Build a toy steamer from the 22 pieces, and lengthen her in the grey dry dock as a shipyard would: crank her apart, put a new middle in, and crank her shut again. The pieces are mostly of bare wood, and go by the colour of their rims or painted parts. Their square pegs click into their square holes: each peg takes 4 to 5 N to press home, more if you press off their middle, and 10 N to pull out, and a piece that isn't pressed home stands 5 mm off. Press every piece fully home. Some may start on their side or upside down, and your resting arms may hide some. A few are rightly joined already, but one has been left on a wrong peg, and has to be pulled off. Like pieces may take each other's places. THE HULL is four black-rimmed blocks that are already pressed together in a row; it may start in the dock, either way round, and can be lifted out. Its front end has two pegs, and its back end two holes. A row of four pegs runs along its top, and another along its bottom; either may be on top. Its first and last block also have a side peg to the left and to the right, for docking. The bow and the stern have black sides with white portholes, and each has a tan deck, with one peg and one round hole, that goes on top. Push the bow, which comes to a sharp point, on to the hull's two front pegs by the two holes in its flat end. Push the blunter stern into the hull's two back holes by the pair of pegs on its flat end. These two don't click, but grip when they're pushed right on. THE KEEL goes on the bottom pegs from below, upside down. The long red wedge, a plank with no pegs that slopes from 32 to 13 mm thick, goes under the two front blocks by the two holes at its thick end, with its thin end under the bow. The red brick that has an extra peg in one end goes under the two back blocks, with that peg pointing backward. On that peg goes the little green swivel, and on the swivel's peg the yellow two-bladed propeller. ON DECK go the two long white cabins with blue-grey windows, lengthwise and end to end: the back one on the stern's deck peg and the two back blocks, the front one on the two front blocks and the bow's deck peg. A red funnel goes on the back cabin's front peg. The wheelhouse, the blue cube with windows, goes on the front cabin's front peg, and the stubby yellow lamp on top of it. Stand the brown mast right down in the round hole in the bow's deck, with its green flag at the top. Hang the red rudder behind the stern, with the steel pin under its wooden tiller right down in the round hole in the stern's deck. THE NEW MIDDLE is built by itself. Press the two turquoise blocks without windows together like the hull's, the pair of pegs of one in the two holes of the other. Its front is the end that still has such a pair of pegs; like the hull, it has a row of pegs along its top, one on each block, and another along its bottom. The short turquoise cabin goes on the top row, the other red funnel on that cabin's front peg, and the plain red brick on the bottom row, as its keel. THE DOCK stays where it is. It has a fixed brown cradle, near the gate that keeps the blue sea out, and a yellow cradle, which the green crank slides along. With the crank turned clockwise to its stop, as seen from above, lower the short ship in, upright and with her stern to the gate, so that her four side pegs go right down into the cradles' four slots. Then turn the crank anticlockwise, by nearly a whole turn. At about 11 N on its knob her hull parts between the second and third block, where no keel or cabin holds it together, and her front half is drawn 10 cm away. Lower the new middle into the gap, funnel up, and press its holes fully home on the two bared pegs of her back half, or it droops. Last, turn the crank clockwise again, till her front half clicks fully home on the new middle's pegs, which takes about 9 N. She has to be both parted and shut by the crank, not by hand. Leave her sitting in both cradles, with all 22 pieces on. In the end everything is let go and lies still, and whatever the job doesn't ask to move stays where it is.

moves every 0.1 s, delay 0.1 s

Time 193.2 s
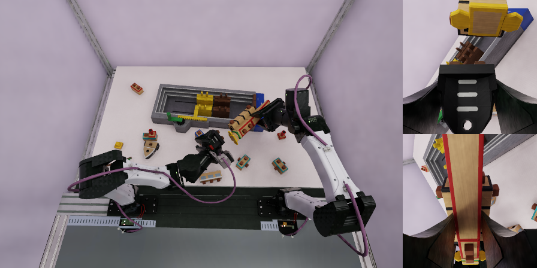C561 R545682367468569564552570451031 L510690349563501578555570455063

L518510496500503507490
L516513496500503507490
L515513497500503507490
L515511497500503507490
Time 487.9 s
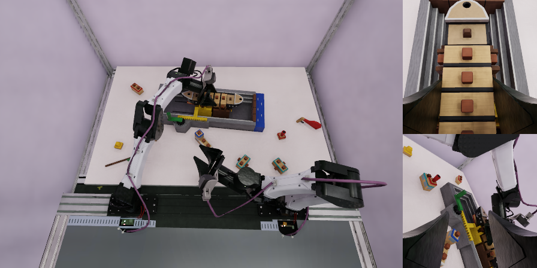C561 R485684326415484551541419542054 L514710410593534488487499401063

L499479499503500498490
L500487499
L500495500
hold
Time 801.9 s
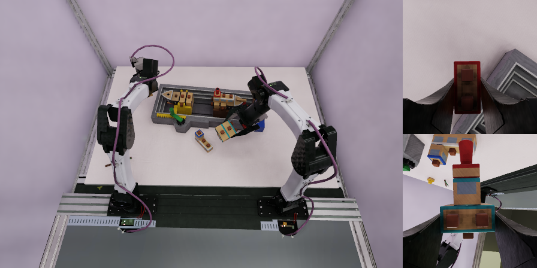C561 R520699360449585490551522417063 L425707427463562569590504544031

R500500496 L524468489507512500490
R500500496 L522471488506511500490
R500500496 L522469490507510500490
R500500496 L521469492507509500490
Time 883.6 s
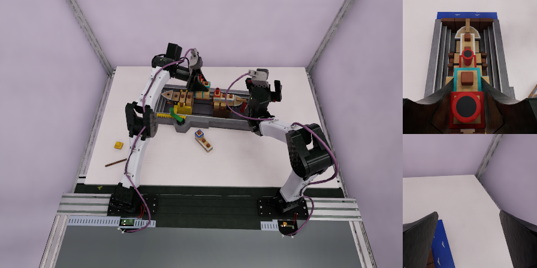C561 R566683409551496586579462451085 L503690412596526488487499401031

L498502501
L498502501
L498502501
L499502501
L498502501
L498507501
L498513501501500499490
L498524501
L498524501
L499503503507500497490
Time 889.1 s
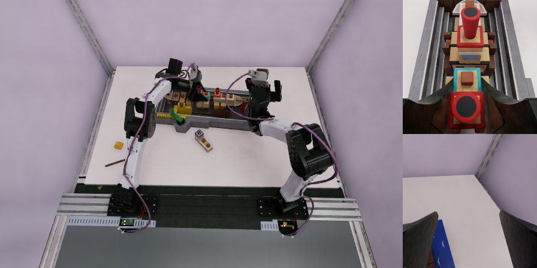C561 R566683409551496586579462451085 L503709412596525489489499401031

L501498501
hold
hold
hold
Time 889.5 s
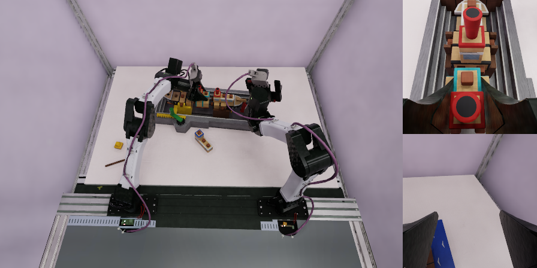C561 R566683409551496586579462451085 L503709413596526490490500401031

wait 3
L508501495500502500490
L516500489500504500490
L516500489500504500490
L515501489500504500490
L510501493500503500490
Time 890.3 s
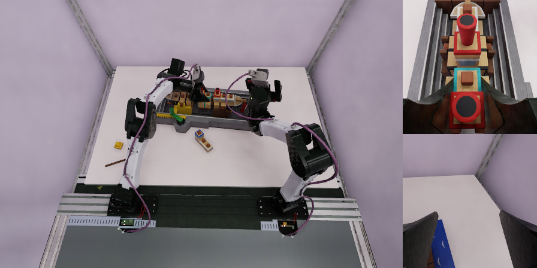C561 R566683409551496586579462451085 L506709411596526488487501401031

L507500493
L506500493
L506500493
L507500493499503499490
L509500492499503499490
L509500492499503499490
L508500492499503499490
L508500492499503499490
L508500492499503499490
L508500492499503499490
L508500492499503499490
L508500492499503499490
L508500492499503499490
L507500492499503499490
L507500493499503499490
L507500493499503499490
L507500493499503499490
L507500493499503499490
L507500493499503499490
L506500493499503499490
L506500493499503499490
L507500493499503499490
L506500493499503499490
L506500493499503499490
L516503486498505498490
L526505478496508497490
L535508468495512496490
L544510459495515495490
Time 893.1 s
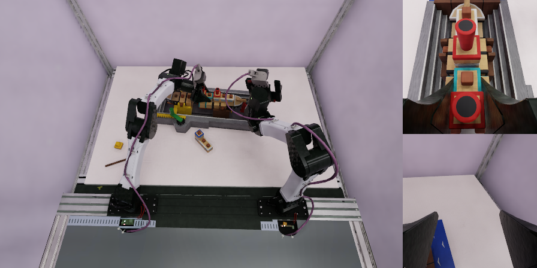C561 R566683409551496586579462451085 L507709411596526488487501401031

L546510456494516494490
L546511453493517494490
L545512453493517494490
L545512454493517494490
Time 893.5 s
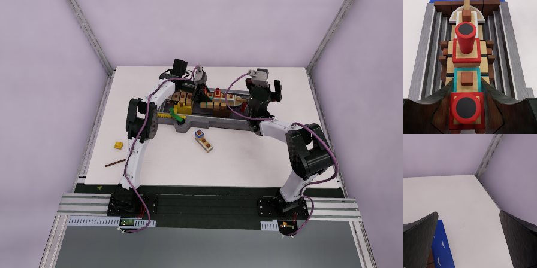C561 R566683409551496586579462451085 L508709411596526488487502401031

L545512454493517494490
L545512454493517495490
L529508469495512496490
L514505485496506498490
L504502495497502499490
L494500504498498500490
L497500502
L499501500498500500490
hold
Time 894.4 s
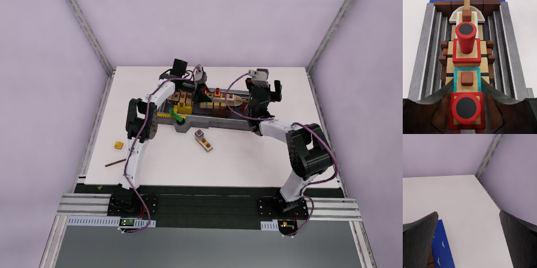C561 R566683409551496586579462451085 L508709411596526488488501401031

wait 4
L500500500500500500490
L500500500500500500514
L500500500500500500506
L498500500500500500523
L493499503501499500514
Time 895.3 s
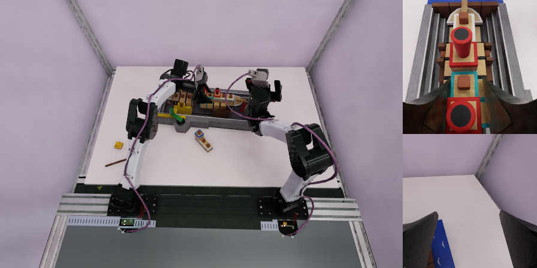C561 R566683409551496586579462451085 L509708409596526487486501401041

L482498506500498500512
L474496509
L473496511502497501500
L471494512502497501500
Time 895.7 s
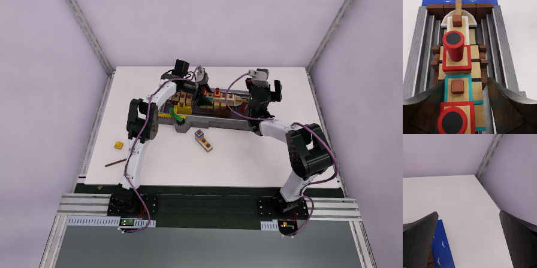C561 R566683409551496586579462451085 L509708408596525485484500401054

L470496512502497501500
L471499511501497501500
L473504511501497501500
L474507510500497501500
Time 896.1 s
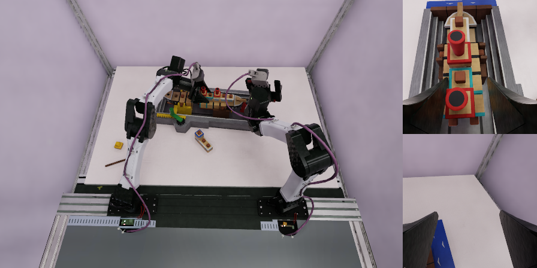C561 R566683409551496586579462451085 L504704409596525485484501401054

L477509510500497501500
L477509511500497501500
L477510511500497501500
L478511512499496501500
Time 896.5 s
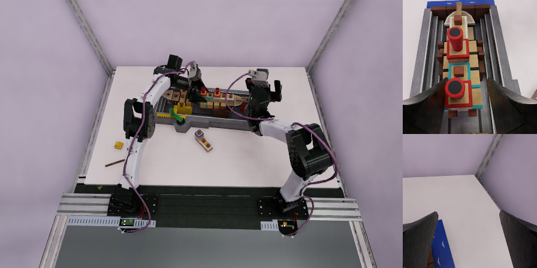C561 R566683409551496586579462451085 L502701409596525485484503401054

L479515512499496502500
L481517511498496502500
L483517511498497502500
L485517511499497502500
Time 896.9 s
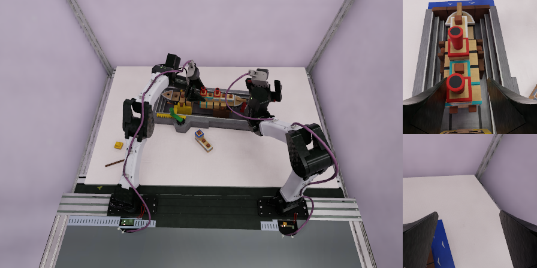C561 R566683409551496586579462451085 L501701409596525485484503401054

L485517511498496502500
L484522511497496502500
L484523511497496502500
L484523511497496502500
L484523511497496502500
L484523511497496502500
L484523511497496502500
L484523511497496502500
L484523511497496502500
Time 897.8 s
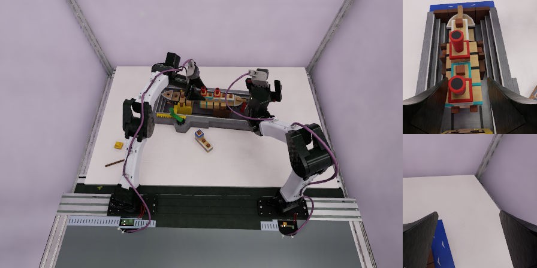C561 R566683409551496586579462451085 L501699409596524485484504401054

L486523510497496502500
L490521507497498502500
L497516503
L501508501
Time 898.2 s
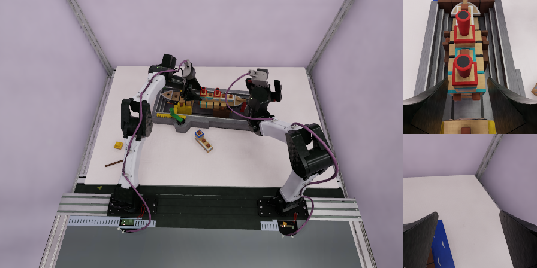C561 R566683409551496586579462451085 L496705412596525488487501401054

L502501500
L502497501
L502497501
L503497501
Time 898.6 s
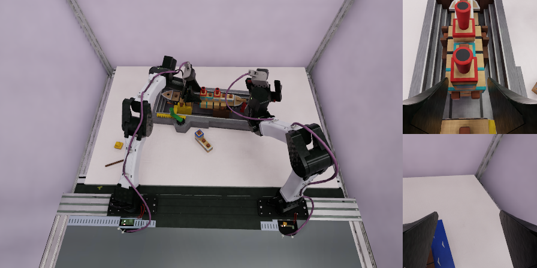C561 R566683409551496586579462451085 L496706411596525487487500401054

L502497501
L502498501
L502498501
L502497501
L502497501
L502498501
L499481501501499498500
L496464501501497495500
L489443500500494492500
L483423498501492490500
L486425499504494491500
L481426498506491493500
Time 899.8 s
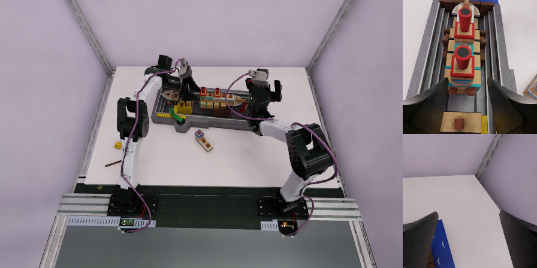C561 R566683409551496586579462451085 L492695412598520493494496400054

L476439494504488497500
L467460488500483501500
L460465489501479504500
L470473496504482505500
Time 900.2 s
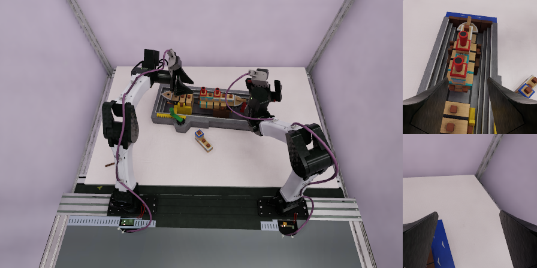C561 R566683409551496586579462451085 L483684407598517504505495400054

L471478495504480506500
L470486493504479507500
L464495485501475507500
L458491485503472506500
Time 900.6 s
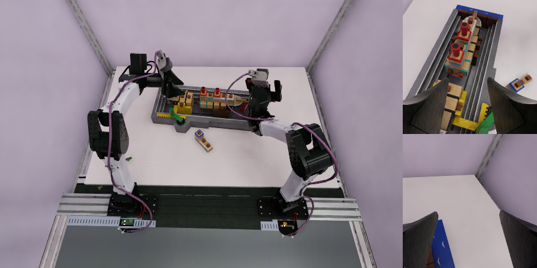C561 R566683409551496586579462451085 L474682402596522519521493402054

L459492485505472506500
L462496485505472506500
L473497494505478505500
L477509497503480506500
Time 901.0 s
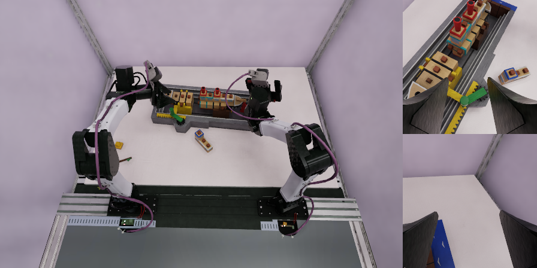C561 R566683409551496586579462451085 L463683394588527539542495409054

L479519500502482507500
L478527497500483507500
L480527498500484508500
L483521503502487508500
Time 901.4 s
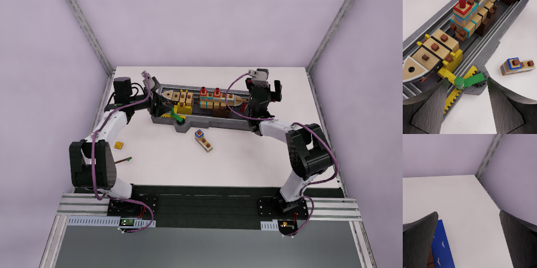C561 R566683409551496586579462451085 L458693390582533547552493415054

L486517505503489508500
L488514506503490507500
L489511506504491507500
L491506506505493506500
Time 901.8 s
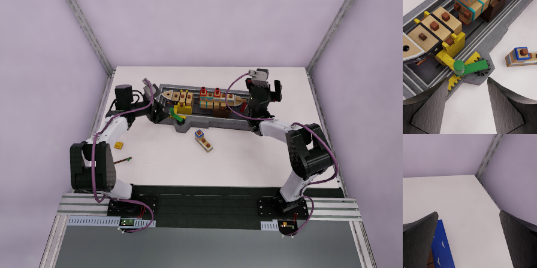C561 R566683409551496586579462451085 L456701389577539551557492418054

L492503507505494506500
L493500507506495505500
L494501507506495505500
L494503506505495505500
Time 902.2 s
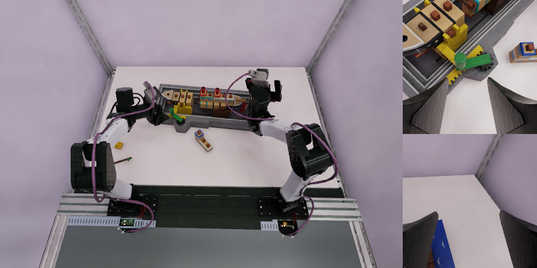C561 R566683409551496586579462451085 L455704388575541552559493420054

L494503506505495506500
L494500507505495505500
L495498508506496505500
L495496508506496504500
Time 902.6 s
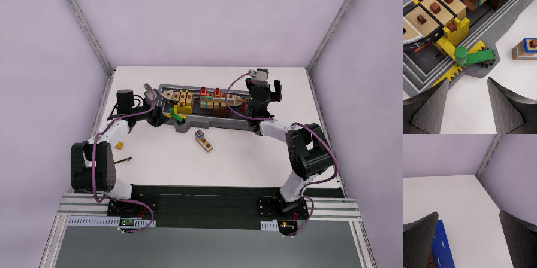C561 R566683409551496586579462451085 L454706388574543553561493421054

L496495508506497504500
L496495507506497504500
L496495507506497504500
L496495507505497504500
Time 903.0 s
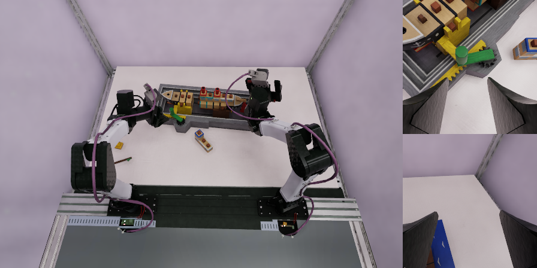C561 R566683409551496586579462451085 L454706388573542553561494421054

L496495507505496504500
L496495507505496503500
L496495507505496503500
L496494507505497503500
L497494507505497503500
L497494507505497503500
L497494507505497503500
L502496511505497503500
L507498515505497503500
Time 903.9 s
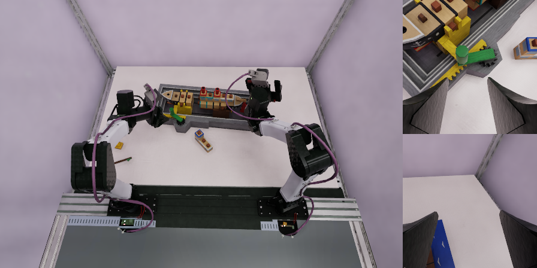C561 R566683409551496586579462451085 L454706388573543554561495421054

L513500519505497503500
L515504520503497502500
L512504520502496501500
L509501520503496501500
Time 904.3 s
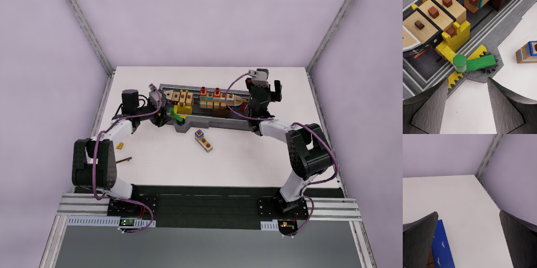C561 R566683409551496586579462451085 L458709390573544553560496420054

L507496520504496501500
L507495520505496501500
L506493519505496500500
L505494519505497500500
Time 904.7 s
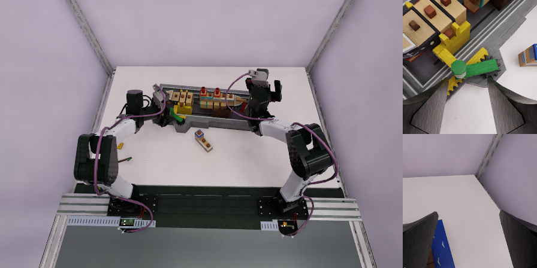C561 R566683409551496586579462451085 L460711392572544553561496421054

L505494518505497500500
L505494517504497500500
L505493516504497500500
L504492516504497500500
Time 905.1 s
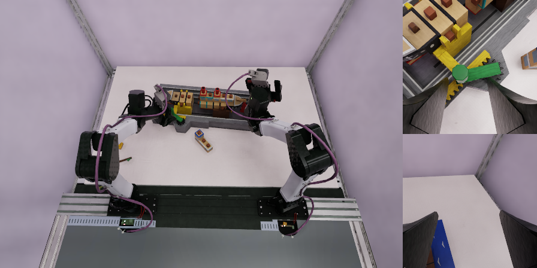C561 R566683409551496586579462451085 L461713393572544554561496421054

L503491515505497500500
L503491515504497501500
L502490514504497501500
L502490513504497501500
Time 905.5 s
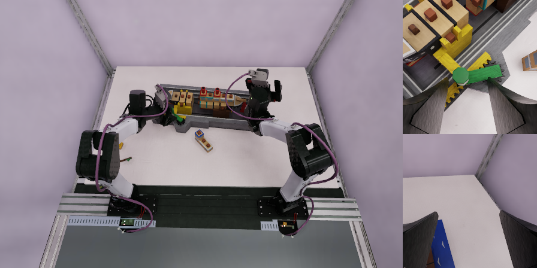C561 R566683409551496586579462451085 L461712394572544554561497421054

L501491512504497500500
L501492512503497500500
L501492511503497500500
L501492511503498500500
L501492511503498500500
L501492511503498500500
L501492511503498501500
L501492511503498500500
L501493510503498500500
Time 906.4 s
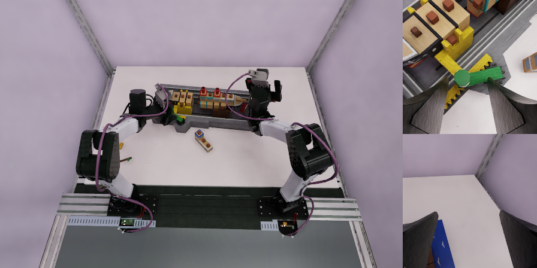C561 R566683409551496586579462451085 L462711395572543555562498421054

L501495508502498501500
L501495508502498501500
L501495508502498501500
L501495508502498500500
L501496507502498500500
L501496506
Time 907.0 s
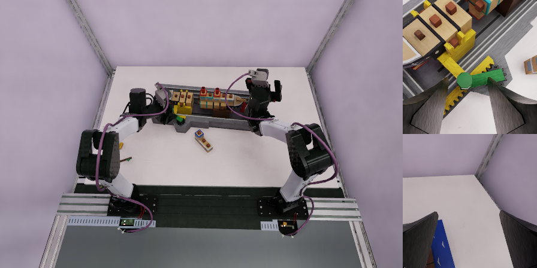C561 R566683409551496586579462451085 L462711396571543555562498422054

L501497505
L501497505
L501497505
L501497505
L501497505
L501497505
L501497505
L501497505
L501497504
L500497504
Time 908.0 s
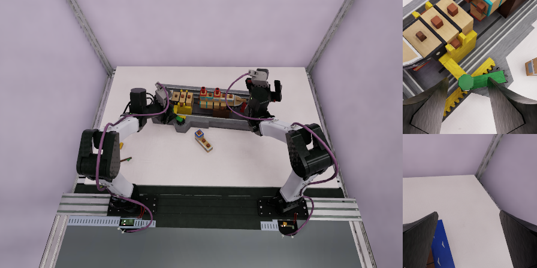C561 R566683409551496586579462451085 L462711396571543556563499422054

L500497502
L500498502
hold
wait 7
L500500500500500500460
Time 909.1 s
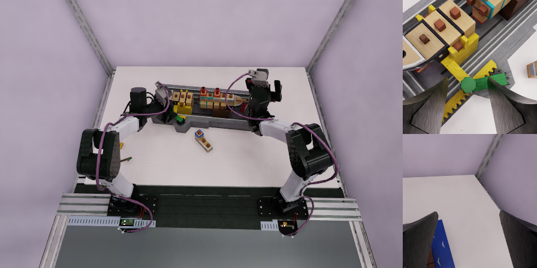C561 R566683409551496586579462451085 L462710397571542557563499422054

L500500500500500500460
L500500500500500500460
L499500500500500500482
L499500500500500501483
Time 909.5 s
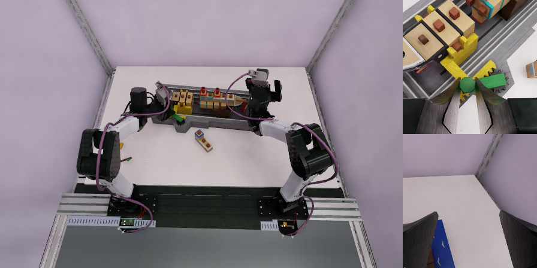C561 R566683409551496586579462451085 L462710397571542557563499422018

L499500500500500501483
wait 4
L505500505
L512500511
L519499513
